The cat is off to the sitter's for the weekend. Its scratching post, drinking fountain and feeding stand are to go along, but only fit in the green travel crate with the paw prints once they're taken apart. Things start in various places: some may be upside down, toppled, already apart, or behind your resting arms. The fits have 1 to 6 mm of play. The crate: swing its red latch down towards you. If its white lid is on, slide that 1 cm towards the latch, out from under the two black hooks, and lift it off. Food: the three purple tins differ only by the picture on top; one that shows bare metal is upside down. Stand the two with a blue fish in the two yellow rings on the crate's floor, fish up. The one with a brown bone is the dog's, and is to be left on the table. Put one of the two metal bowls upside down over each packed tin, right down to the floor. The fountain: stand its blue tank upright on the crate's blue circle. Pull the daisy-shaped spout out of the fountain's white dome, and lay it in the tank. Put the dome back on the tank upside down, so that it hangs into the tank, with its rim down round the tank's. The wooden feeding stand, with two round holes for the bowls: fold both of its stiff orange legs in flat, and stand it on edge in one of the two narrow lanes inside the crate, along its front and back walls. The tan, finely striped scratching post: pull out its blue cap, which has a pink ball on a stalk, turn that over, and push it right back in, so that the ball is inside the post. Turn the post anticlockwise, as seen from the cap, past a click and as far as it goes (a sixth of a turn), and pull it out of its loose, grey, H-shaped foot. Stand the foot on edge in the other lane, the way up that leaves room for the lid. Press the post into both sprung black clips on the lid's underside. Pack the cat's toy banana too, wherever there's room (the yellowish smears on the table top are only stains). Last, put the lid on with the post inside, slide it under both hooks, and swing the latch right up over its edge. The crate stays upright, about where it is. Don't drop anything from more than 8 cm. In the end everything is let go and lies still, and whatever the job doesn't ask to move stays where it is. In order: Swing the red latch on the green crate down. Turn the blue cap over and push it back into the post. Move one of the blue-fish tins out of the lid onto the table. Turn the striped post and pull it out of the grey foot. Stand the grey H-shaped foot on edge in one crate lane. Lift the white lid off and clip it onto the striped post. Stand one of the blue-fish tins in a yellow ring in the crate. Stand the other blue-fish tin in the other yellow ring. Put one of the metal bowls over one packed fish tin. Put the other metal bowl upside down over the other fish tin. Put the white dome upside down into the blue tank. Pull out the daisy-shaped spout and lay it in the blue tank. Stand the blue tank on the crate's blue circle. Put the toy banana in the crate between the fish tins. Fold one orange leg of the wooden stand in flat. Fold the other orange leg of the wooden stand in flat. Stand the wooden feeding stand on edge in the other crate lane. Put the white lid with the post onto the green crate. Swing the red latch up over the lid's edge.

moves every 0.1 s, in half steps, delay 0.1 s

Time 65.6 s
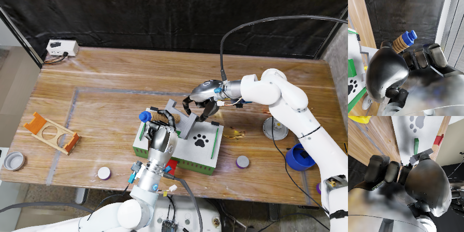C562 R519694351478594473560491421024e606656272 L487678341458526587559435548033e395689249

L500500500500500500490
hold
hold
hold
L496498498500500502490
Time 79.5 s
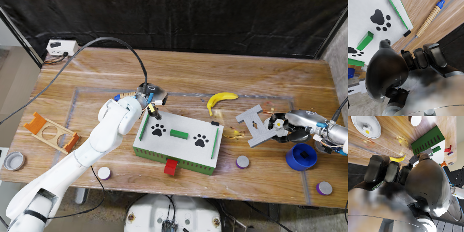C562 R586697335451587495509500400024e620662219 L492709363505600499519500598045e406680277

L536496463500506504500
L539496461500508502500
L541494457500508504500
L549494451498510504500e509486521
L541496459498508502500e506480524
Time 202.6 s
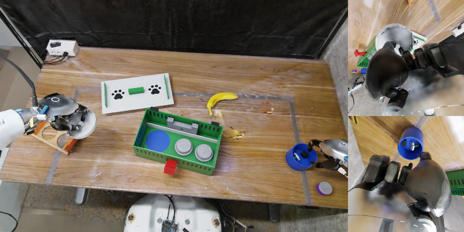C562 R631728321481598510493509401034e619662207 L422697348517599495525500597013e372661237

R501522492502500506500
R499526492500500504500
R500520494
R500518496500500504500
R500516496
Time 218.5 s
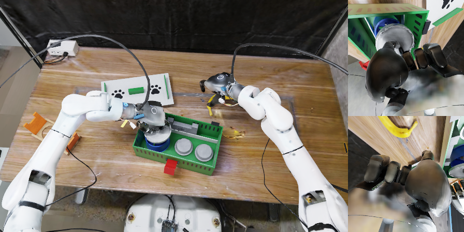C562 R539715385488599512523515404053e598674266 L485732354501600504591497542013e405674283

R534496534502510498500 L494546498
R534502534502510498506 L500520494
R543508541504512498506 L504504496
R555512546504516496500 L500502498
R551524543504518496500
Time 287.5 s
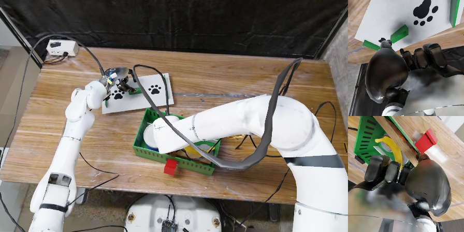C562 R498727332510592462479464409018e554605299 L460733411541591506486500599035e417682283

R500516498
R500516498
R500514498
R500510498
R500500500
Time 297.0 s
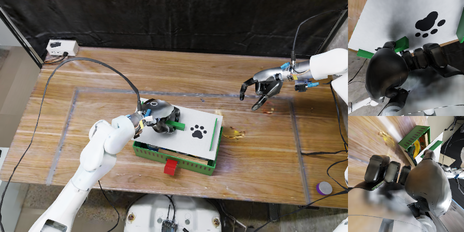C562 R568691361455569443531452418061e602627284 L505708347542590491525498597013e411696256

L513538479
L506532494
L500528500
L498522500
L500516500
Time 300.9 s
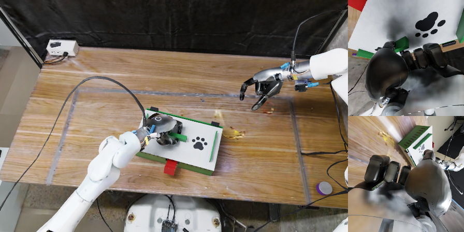C562 R568691361455569443531452418061e602627284 L506725345542590492526497597013e409698249

L505498512
L505498512
L505498512
L503498508
L502498504
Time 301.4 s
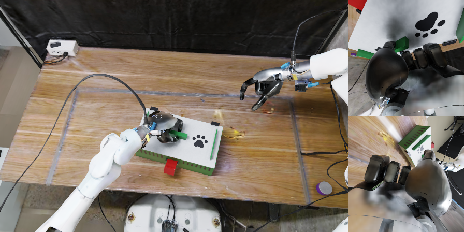C562 R568691361455569443531452418061e602627284 L506725347542590492526497597013e410698250

hold
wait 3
L500500500500500500525
L500500500500500500525
L500500500500500500517
hold
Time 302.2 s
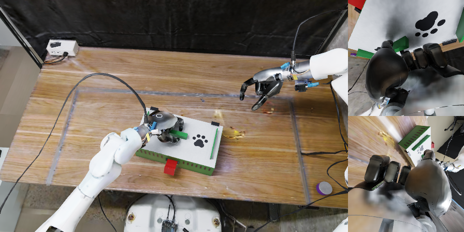C562 R568691361455569443531452418061e602627284 L507725347542590492526497597031e410698251

hold
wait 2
L500462500
L500424500
L500412498508504501500
L494426494514508503500
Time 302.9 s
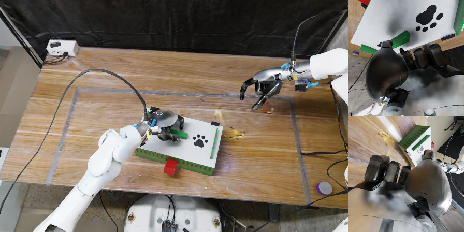C562 R568691361455569443531452418061e602627284 L507715346541591492527496596031e409697252

L487466479523516508500
L482490471529520512500
L479508461529520514507
L479510459529520514507
L479510457529522514506
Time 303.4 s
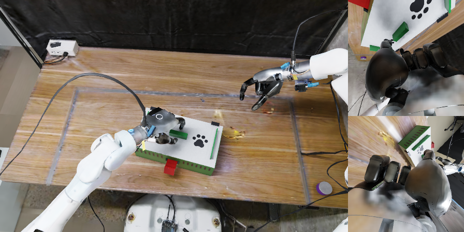C562 R568691361455569443531452418061e602627284 L504710340533594509543477587037e400693249

L477510457529522516500
L477510459529520516505
L479510459529522514500
L481510457529522514505
L477512457529520514500
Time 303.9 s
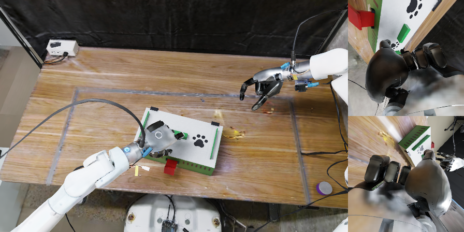C562 R568691361455569443531452418061e602627284 L500711331526592529562461568043e389685241

L481510457529522514500
L479512457529522516500
L479510457529522516506
L481510455527522514506
L481510455527522514506
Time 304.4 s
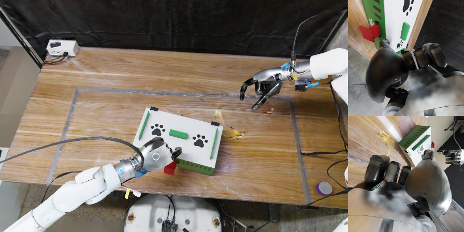C562 R568691361455569443531452418061e602627284 L496711321523584549578454543049e380676234

L481510457529520514500
L483512457529520514500
L483514455527522514500
L483516459527522514505
L483518463527522514505
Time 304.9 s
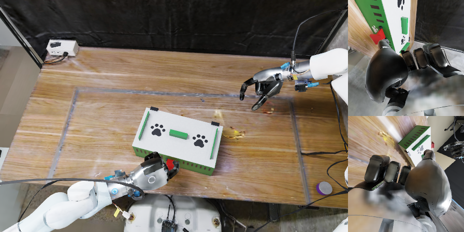C562 R568691361455569443531452418061e602627284 L492713312525570567589456514054e374666228

L486522465527520512505
L488526467527520512500e500496466
L488532469527520514500e504506464
L488532475527520512500
L489534479527520512500
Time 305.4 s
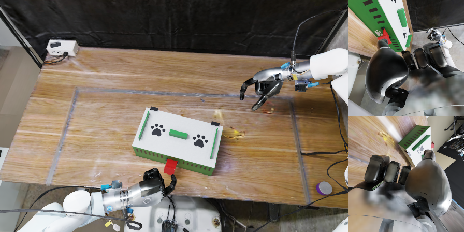C562 R568691361455569443531452418061e602627284 L490718305532553578593467485058e373663222

L489540479527520512500
L492542478527520512500e507514485
L493544480527520512500e509520483
L493542484527520512500
L493538486527520512500
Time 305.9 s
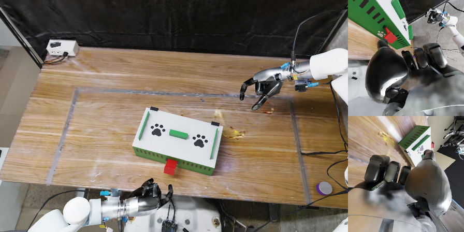C562 R568691361455569443531452418061e602627284 L488727301542536583591485460058e374665220

L495524492515512507500
L502516506506504502500
L509510517e514528501
L511510519504502502500
L509508517
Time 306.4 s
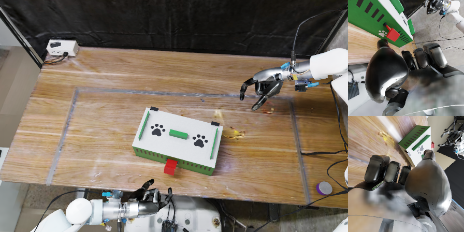C562 R568691361455569443531452418061e602627284 L489732302546530583588492454058e375668221

L507508516
L505508514502502500500
L505508514
L507506516502502502500
L505504510
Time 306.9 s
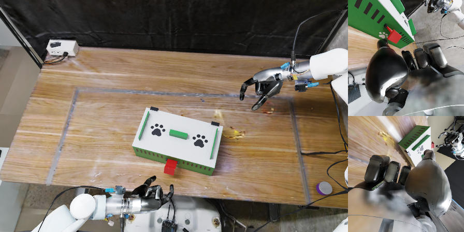C562 R568691361455569443531452418061e602627284 L491734305547529583588493452058e377672222

L502502506
hold
hold
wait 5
L507504514
L516506525498498502500
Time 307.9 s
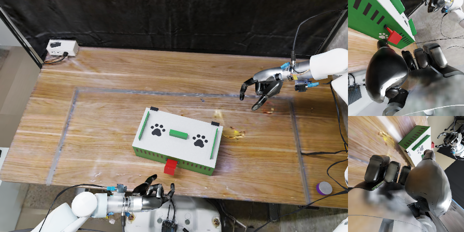C562 R568690361455569443531452418061e602627284 L491734306547530583588494452058e378674224

L518504529
L513498521
L511500517
L509504515
L509504515e505506520
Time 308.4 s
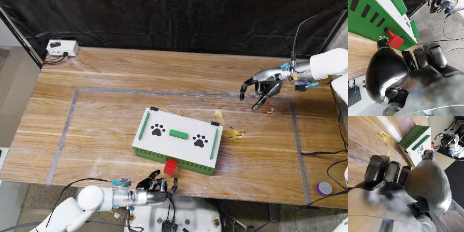C562 R568690361455569443531452418061e602627284 L494736311546530583588494453058e381678227

L507504516e503504520
L507504514
L507502514
L505500510
L502500506498500500460
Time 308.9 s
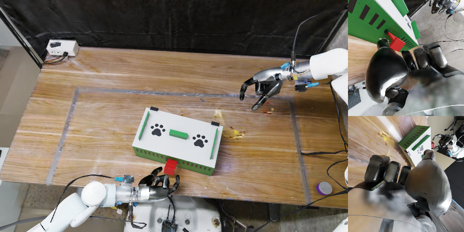C562 R568690361455569443531452418061e602627284 L496736314546530583588494453058e382680229

L500500502498500500460
L502498500500500500465
L500498500500500500467
L500498500500500500467
L500500500500500500467
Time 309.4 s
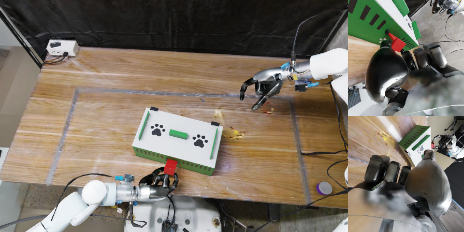C562 R568690361455569443531452418061e602627284 L496737314546531583588494453037e383680231

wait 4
L500494502488500503490
L500488504474500508490
L500484506469502510490
L501484508471502510490
L501484508471500510490
L501484510471500510490
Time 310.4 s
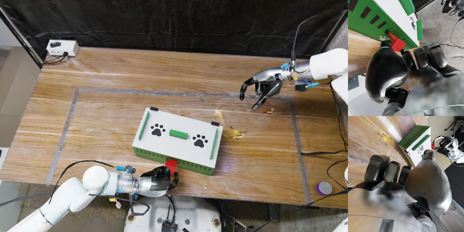C562 R568690361455569443531452418061e602627284 L496734315544552573589489455037e383679238

L503484512471502510490
L503484514469502510490
L503484516469500510490e525498576
L503486516471500510490e527496576
L503486518471500510490
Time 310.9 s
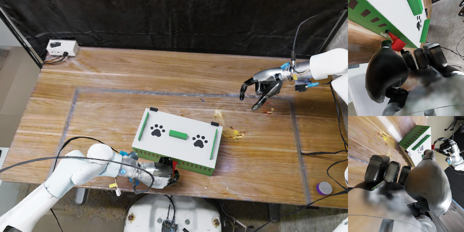C562 R568690361455569443531452418061e602627284 L497731316537576553590484459037e389680256

L505486518471500510490
L505488520471500510490
L505488520471500510490e534472582
L505488520469500510490e532462582
L504490522469500510490
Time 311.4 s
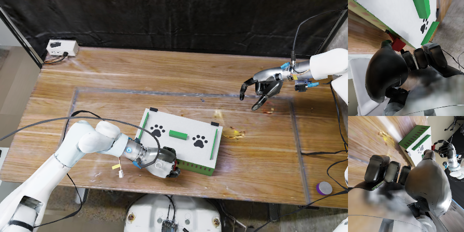C562 R568690361455569443531452418061e602627284 L497729318531590531591481464037e397678272

L506490524471500510490
L506492522471500510490
L506492522471500510490e535436576
L506494524469500510490
L503496518482500507490
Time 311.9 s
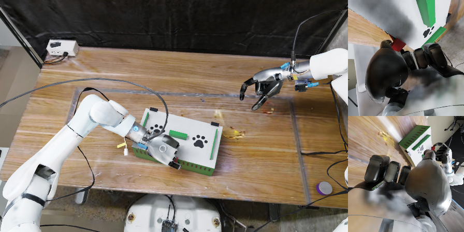C562 R568690361455569443531452418061e602627284 L498728322523597501593479470037e407669288

L503498512
L501498508
L502498506
L502498506
L502498506
L502498506
L500498506
L500498504
L500498504
L500498504500498500527
L500498504500498500527
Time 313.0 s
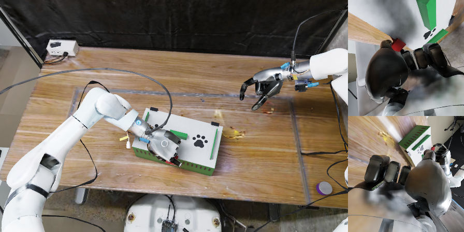C562 R568690361455569443531452418061e602627284 L499727323521598499593480470037e410665293

L500500502500500500523
L498502494498502500505
L497504492
L500504494
L500502496
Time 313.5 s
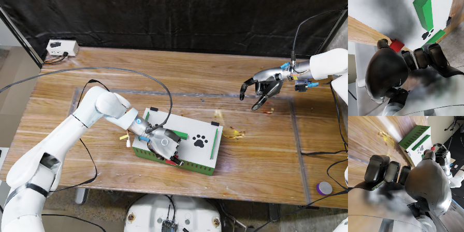C562 R568690361455569443531452418061e602627284 L499727324521598500593480470057e409663293

L492466499504498500500
L486430501508498499500
L455436513514498501500
L435456519518496501500
L427468513516496501500e424448469
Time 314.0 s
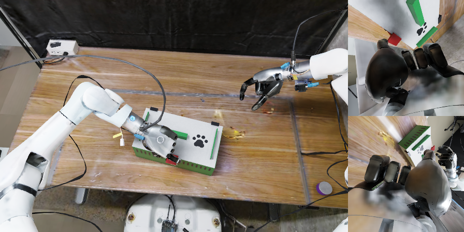C562 R568690361455569443531452418061e602627284 L492716325521597507594482471057e401657291

L456480505508498499500e449450483
L450484505508498501500
L442480506512498501500
L431474511514498501500
L452478507510498499500e460458473
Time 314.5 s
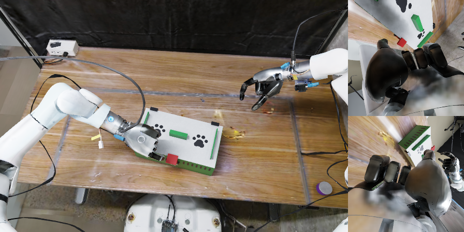C562 R568690361455569443531452418062e602627284 L478711326522596517594484471057e389649284

L462484505508498499500e466458476
L462486503508498501500
L462486505506498502500
L470488504506500500500
L478490504
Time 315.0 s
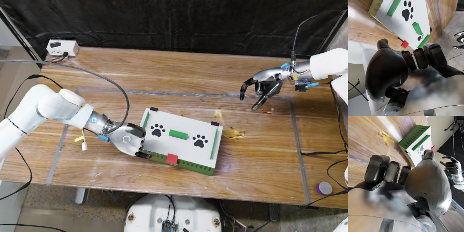C562 R568690361455569443531452418062e602627284 L470708327522595522595485471057e382642279

L482490503504498500500
L484492503e489480489
L484492503504500500500e489480489
L484492501
L486492503504500500500
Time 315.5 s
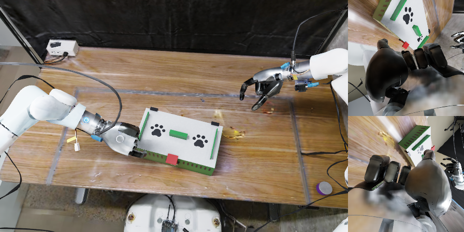C562 R568690361455569443531452418062e602627284 L466706328522594525595485472057e379639276

L490496501
L494498500
hold
hold
hold
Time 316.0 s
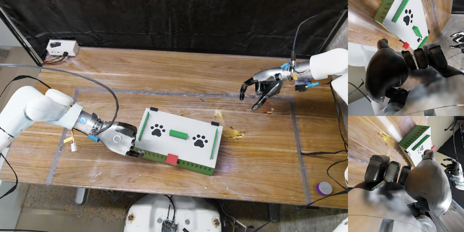C562 R568690361455569443531452418062e602627284 L465705328522594526595486472057e378638275

hold
hold
hold
hold
hold
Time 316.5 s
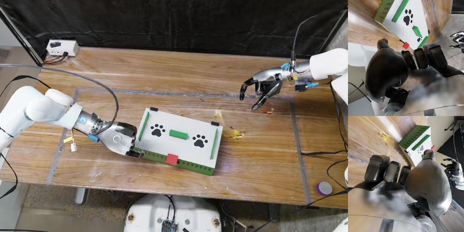C562 R568690361455569443531452418062e602627284 L465705328522594526595486472057e378638275

hold
hold
hold
hold
hold
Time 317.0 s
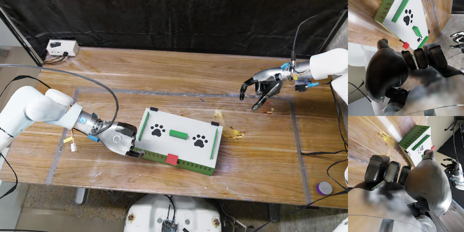C562 R568690361455569443531452418062e602627284 L465705328522594526595486472057e378638275

done
